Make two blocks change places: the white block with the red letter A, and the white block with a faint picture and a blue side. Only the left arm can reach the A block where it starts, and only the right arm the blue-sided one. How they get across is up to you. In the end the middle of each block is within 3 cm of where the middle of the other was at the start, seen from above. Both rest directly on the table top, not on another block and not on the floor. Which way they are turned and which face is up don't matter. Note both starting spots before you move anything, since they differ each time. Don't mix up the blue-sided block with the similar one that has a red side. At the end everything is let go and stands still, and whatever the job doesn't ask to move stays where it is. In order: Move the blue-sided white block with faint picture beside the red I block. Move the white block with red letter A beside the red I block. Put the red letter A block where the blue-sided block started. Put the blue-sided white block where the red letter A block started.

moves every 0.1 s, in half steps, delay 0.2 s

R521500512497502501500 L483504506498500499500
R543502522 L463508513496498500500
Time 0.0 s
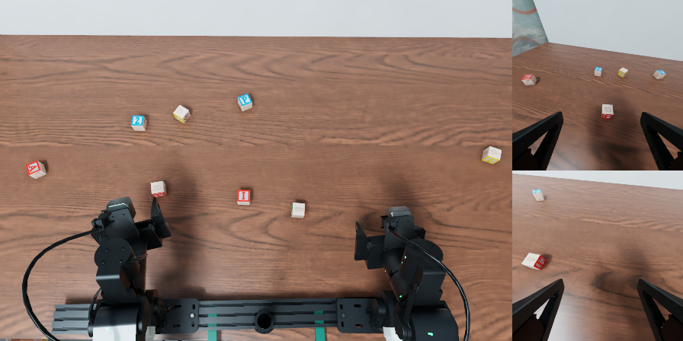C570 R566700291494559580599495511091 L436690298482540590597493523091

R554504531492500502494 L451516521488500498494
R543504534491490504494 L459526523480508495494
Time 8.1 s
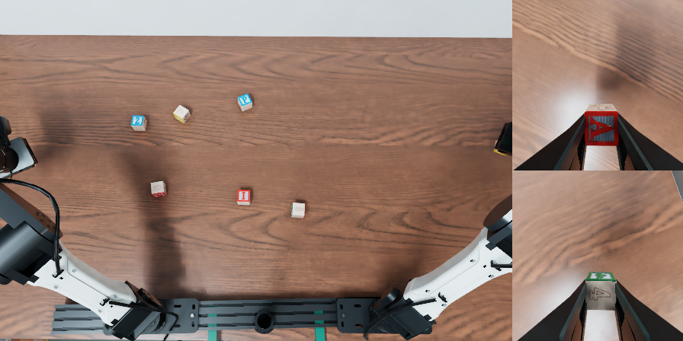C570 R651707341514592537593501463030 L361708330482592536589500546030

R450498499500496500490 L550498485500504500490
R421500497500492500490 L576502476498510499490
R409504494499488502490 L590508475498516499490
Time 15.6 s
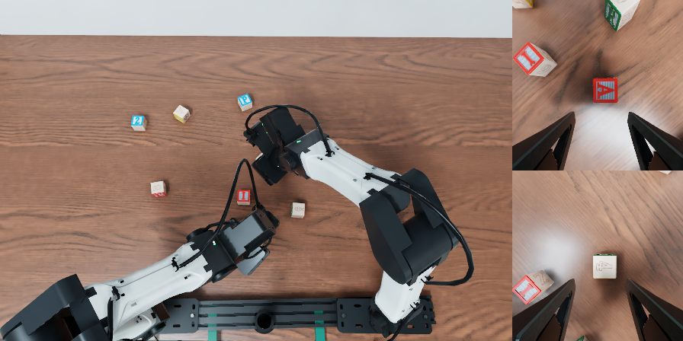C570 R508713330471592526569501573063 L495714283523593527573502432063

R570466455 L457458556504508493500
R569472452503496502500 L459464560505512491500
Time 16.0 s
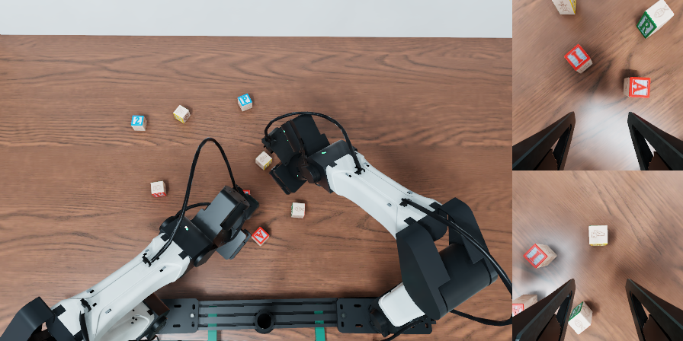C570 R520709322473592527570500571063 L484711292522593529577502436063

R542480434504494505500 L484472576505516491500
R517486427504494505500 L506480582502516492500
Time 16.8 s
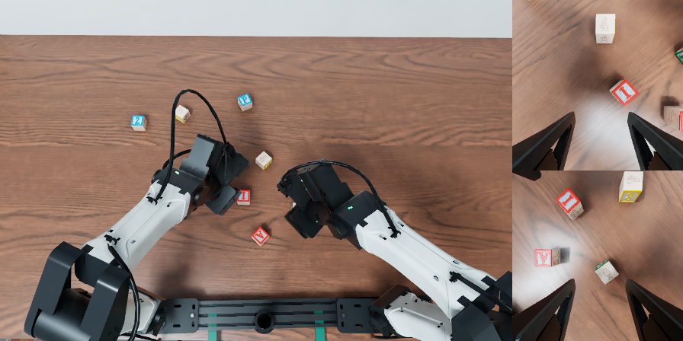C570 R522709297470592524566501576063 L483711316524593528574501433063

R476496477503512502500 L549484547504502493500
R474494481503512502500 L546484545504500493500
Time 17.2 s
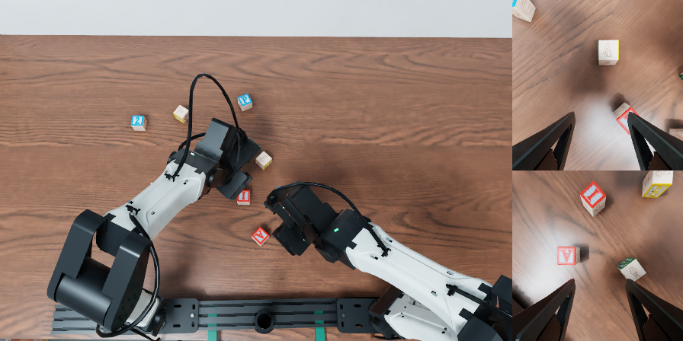C570 R516710290470592525566501575063 L490712323525593527573500432063

R485500489503508499500 L534486533505500496500
R487502490503508499500 L532484532505498496500
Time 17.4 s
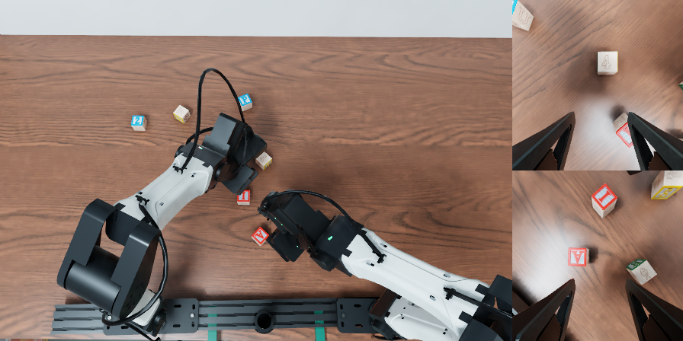C570 R513710288469592526567501574063 L492712325525593527573500431063

R487500490503506499500 L531484531505498496500
R487498495503506499500 L527484529505498496500
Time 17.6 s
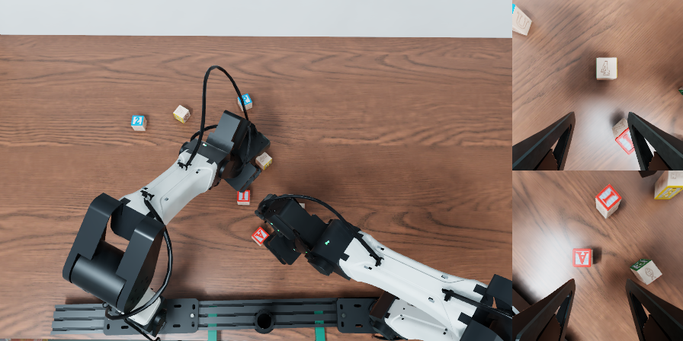C570 R512710286470592526567501574063 L494713326526593527573500431063

R489498496 L524486527
R486498497 L525486526
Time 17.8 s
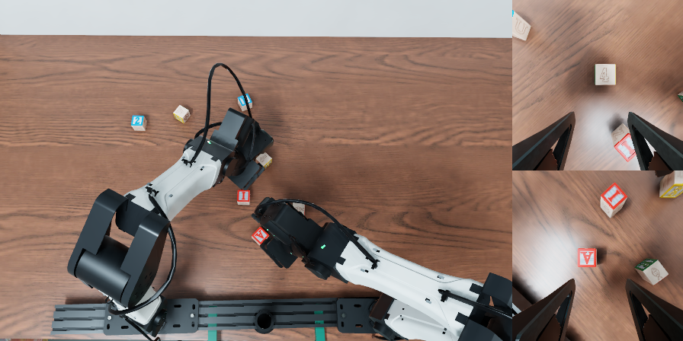C570 R511710285470592526568501573063 L495713328526593527573500431063

R485494498 L526486527
R486492501503504502500 L525484526
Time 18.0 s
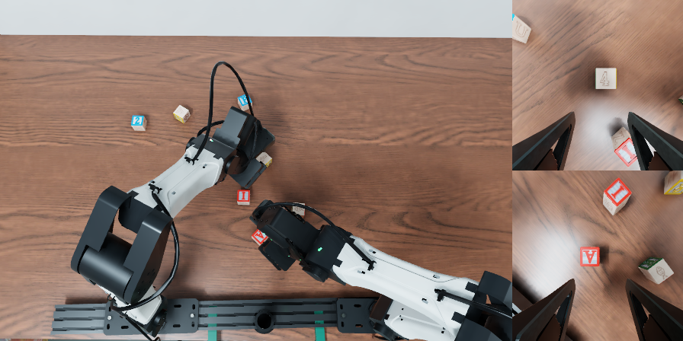C570 R511711284471592526568501573063 L496713329526593527573500432063

R488490505505504503500 L520484521
R491488508505502503500 L516484516
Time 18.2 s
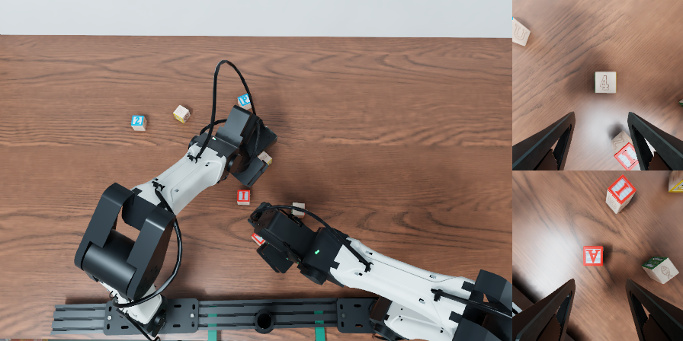C570 R510712283472592526568501573063 L498713330526593527573500432063

R492488509 L513484514
R494488510 L513484514
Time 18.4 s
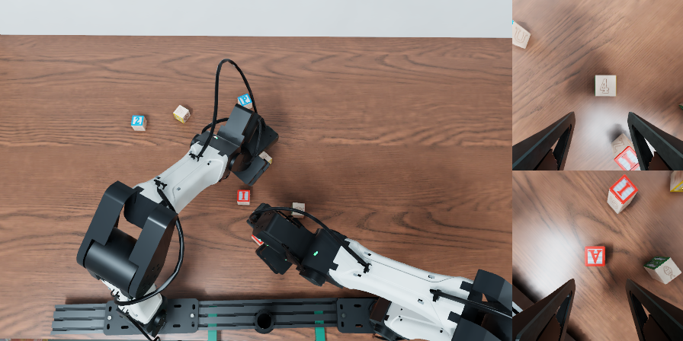C570 R509712283471592526569501573063 L498713330526593527573500432063

R494488510 L513484514
R494488510 L510486510
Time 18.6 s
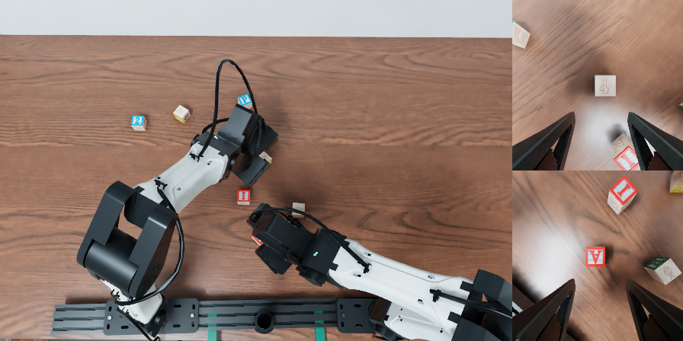C570 R509712283471592526569501573063 L498713330526592528573500432063

R495488509 L506492506
R493490508
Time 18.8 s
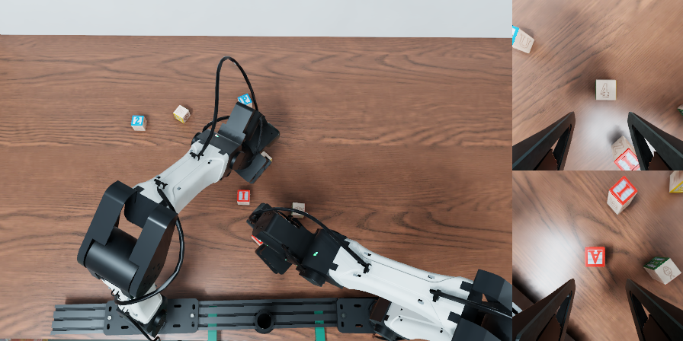C570 R510712283472592526569500573063 L499711332527592529573500432063

R493490508
R493490505
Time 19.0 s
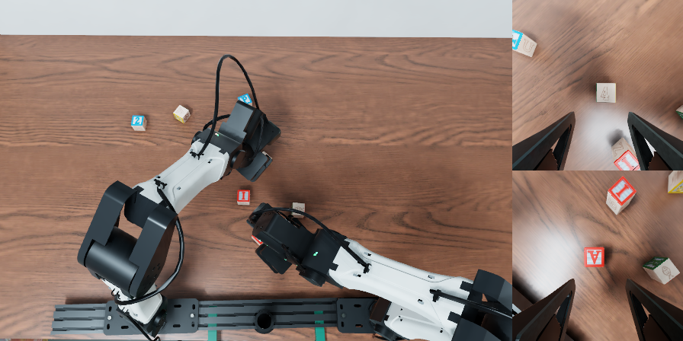C570 R510712283472592527569500573063 L499711332527592530573500432063

R495494504
R499496502
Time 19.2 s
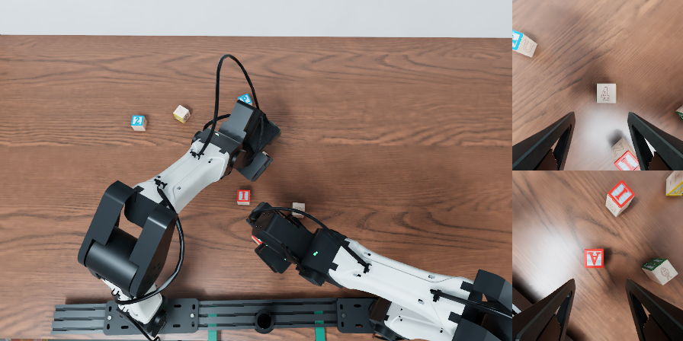C570 R509711284471592528569500572063 L499711332527592529573500432063

hold
hold
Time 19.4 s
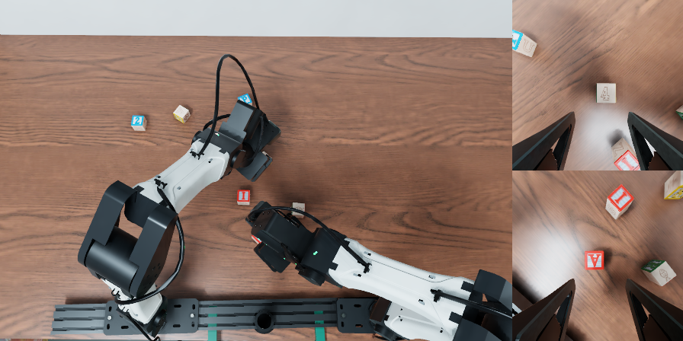C570 R509710284471592528569500572063 L499711332527592529573500432063

R484518504 L516520504500504500500
R466538508 L531540511500508500500
R465560512 L535560515500508500500
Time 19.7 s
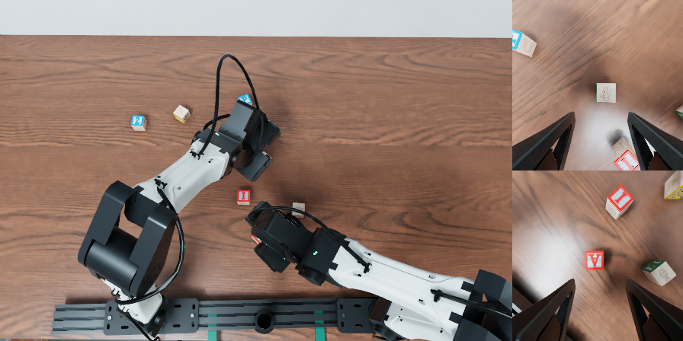C570 R508711284470591528569500572063 L500711332527592529573500432063

R475570511 L530566517
R489556507 L519548515
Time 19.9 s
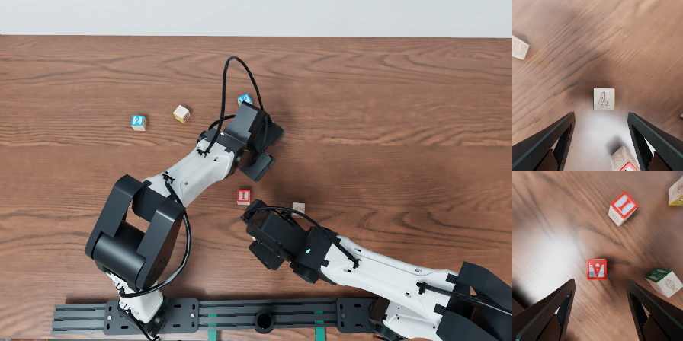C570 R504715286470591529568500573063 L503717333527592528572500430063

R499544502 L514530512
R505528499 L508510509
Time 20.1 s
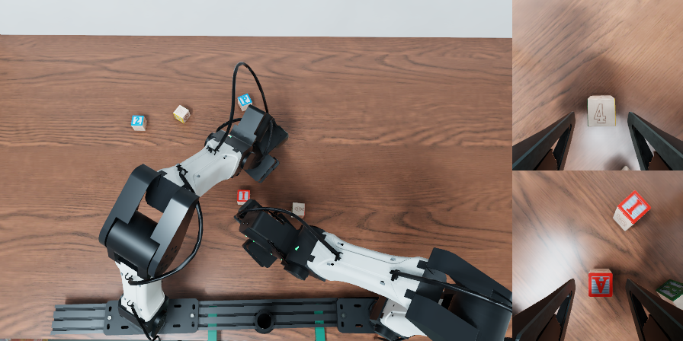C570 R501720287469591529568500573063 L504723334527592527571500430063

R509520496 L507500508
R510514494497500498490 L504498505503500499491
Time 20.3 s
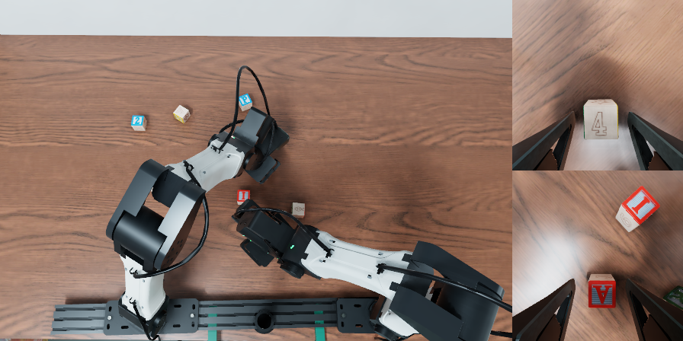C570 R501721288469591529568500573063 L505724335527592527571500429063

R508514493497500498490 L504500505503500499491
R508514493497500498489 L502500504501500498488
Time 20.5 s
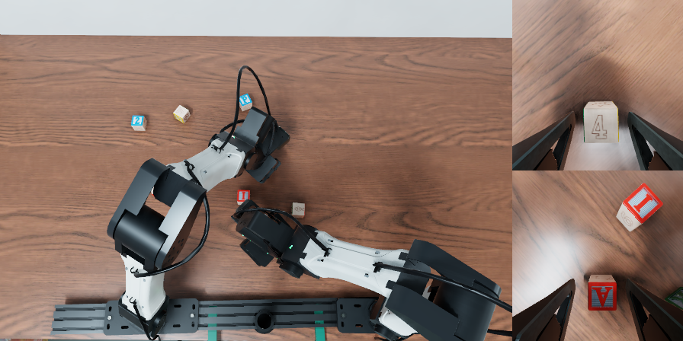C570 R501721288469591529568500573059 L505724335527592527571500429059

R508516493495500497493 L502502501500500500493
R511516493496500495491 L502502501500500500491
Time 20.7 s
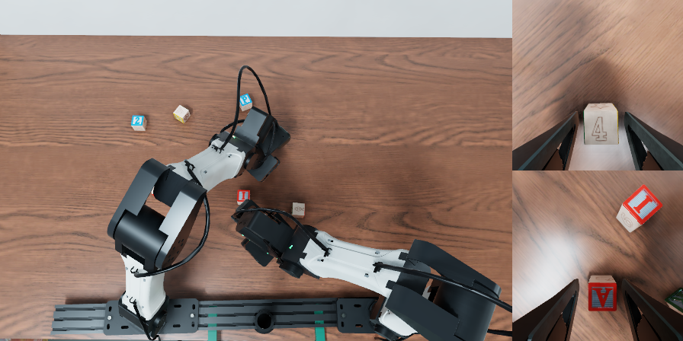C570 R500721288469591529568500573051 L506724335528592528571500429051

R508512493497500498494 L499502502500500500493
R508510493497500498460 L500500500500500500460
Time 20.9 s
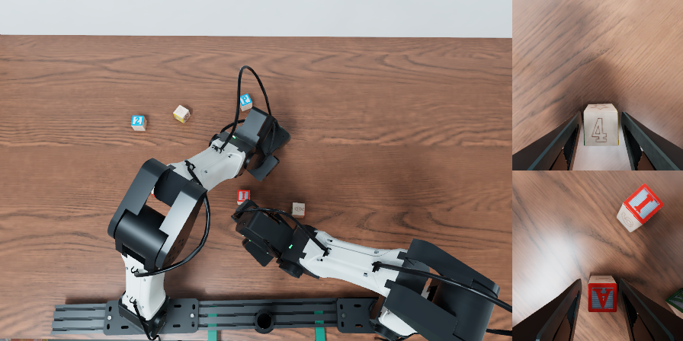C570 R501722288470591529568500573045 L506724336528592528571500429046

R508510493497500498460 L500500500500500500460
R508498493497500498471 L500488500500500500469
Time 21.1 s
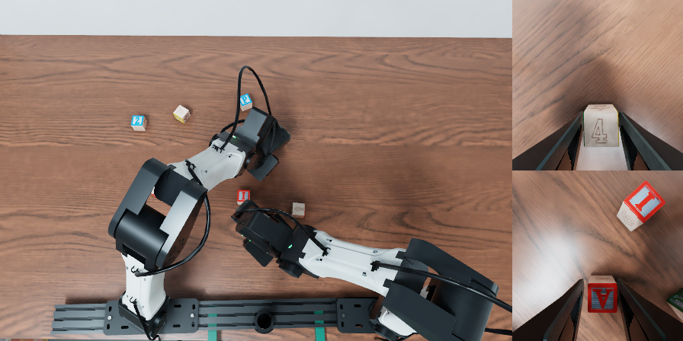C570 R500722288470591529568500573030 L506724336528592528571500429031

R508486493497500498471 L500476500500500500469
R508458493497500498471 L500448500500500500469
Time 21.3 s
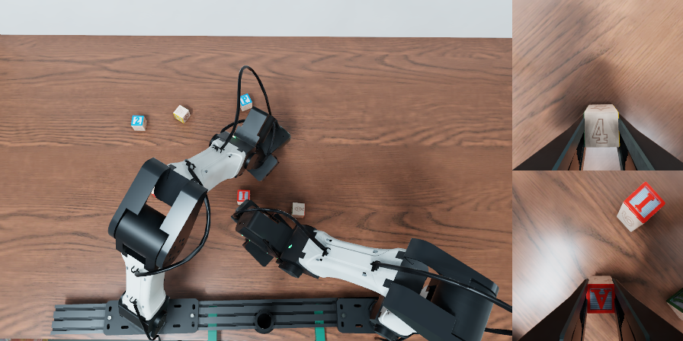C570 R501722288470591529568500573030 L506724336528592528571500429031

R503428499 L497422501
R496410507502500508490 L494404506505500496490
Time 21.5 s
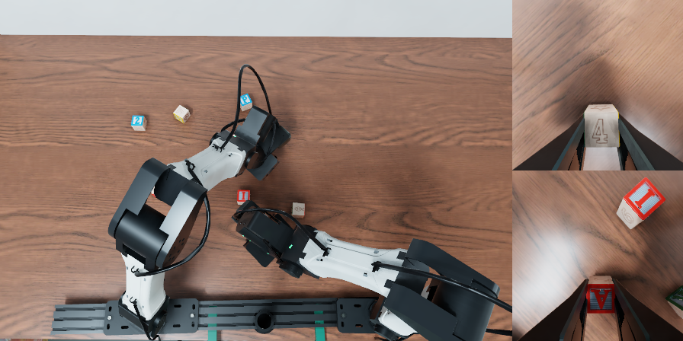C570 R503722286474593526568499573030 L505723335526593526571499429031

R486398517507500516490 L490392513511500493490
R484422516508498514490 L493414512511500493490
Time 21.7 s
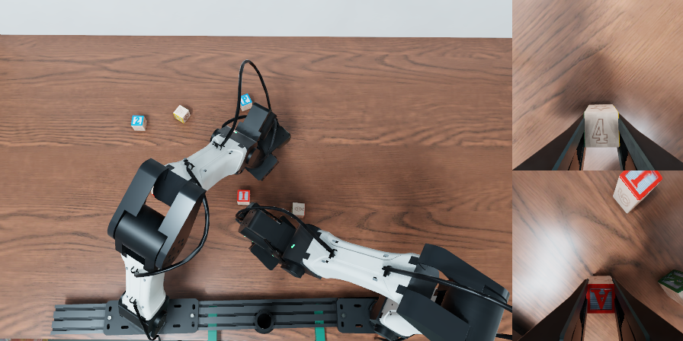C570 R506717285477594525569498573030 L505719334525594523571499429031

R481450512506498510490 L493444508508500493490
R483468509504498509490 L493466505505500496490
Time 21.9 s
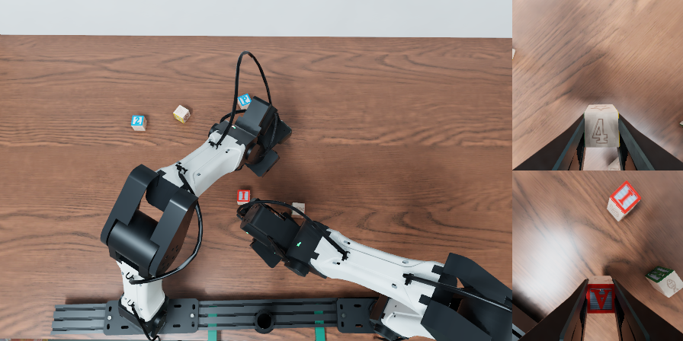C570 R506712286474593526569499572030 L505713335526593526571499429031

R484472507502498508490 L491472504
R484472507504498509490 L491472504
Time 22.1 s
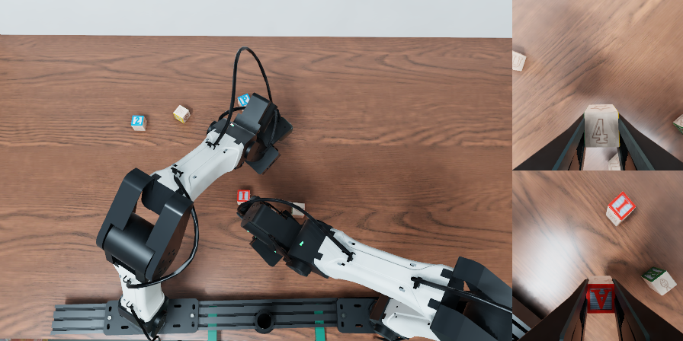C570 R506711286474593527569499572030 L506712335527593526571500429031

R484472507504498509490 L491472504
R487476506503498506490 L495472504505502496490
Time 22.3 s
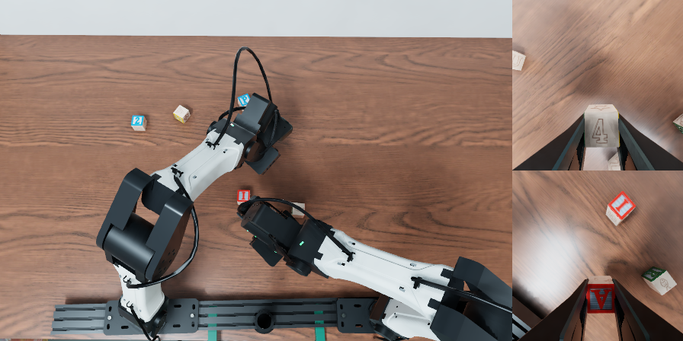C570 R505711286474593526569499572030 L505712335526593526571499430031

R490482506 L499478502
R495492501 L501490498
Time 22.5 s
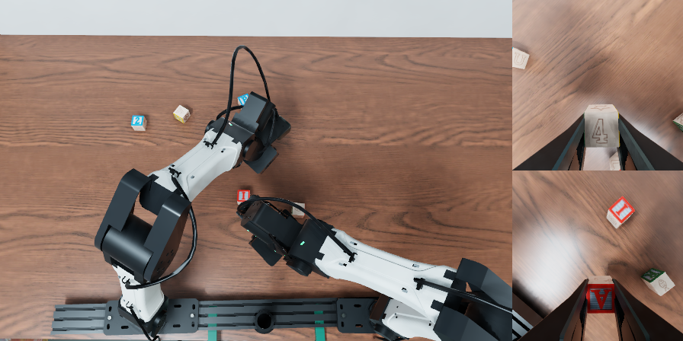C570 R504709287472592527569500573030 L504710336527592527571500430031

hold
hold
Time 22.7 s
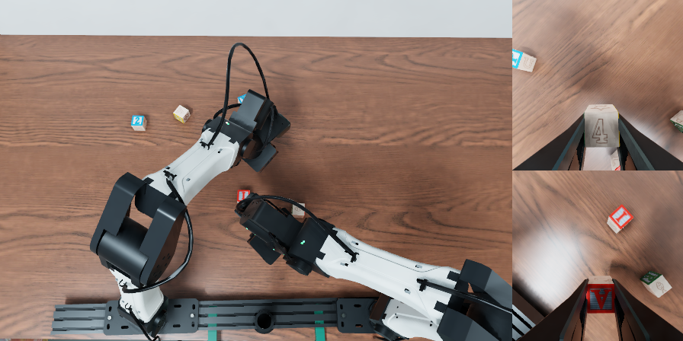C570 R503708287471592528568500573030 L504709336528592528571500429031

hold
hold
